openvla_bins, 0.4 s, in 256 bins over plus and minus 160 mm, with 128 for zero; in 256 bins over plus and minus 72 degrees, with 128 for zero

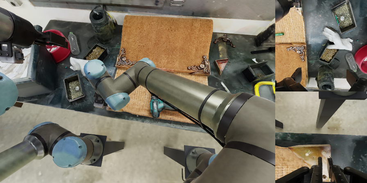R -167 61 702, -6 46 89, -99 -15 1, 13. L -309 -177 457, 10 -11 99, -99 -9 9, 87. Camera 767, -5 -38 -92

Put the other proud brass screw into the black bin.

126 139 136 129 127 128 37 128 128 128 128 128 128 254
